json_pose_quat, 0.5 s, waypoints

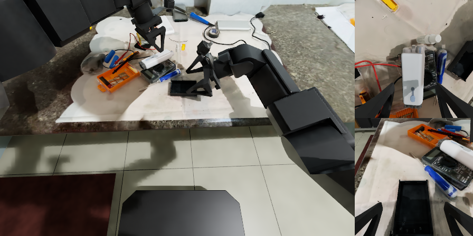R 585 -20 46, 1 85 -53, 100 -2 -1, 89. L 712 94 87, -6 -28 -96, -83 -52 20, 61. Base. Camera 217 23 438, 50 0 -87, 0 -100 0
{"right": {"position": [0.585, -0.020, 0.046], "rotation": [0.342, -0.625, -0.612, -0.344], "gripper": 0.089}, "left": {"position": [0.712, 0.094, 0.087], "rotation": [0.140, 0.872, -0.467, 0.042], "gripper": 0.061}, "base": [0.000, 0.000, 0.000]}

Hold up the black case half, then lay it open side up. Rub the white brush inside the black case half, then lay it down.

{"right": {"position": [0.584, -0.028, 0.024], "rotation": [0.332, -0.628, -0.618, -0.338]}, "left": {"position": [0.712, 0.091, 0.075], "rotation": [0.165, 0.865, -0.473, 0.040]}}
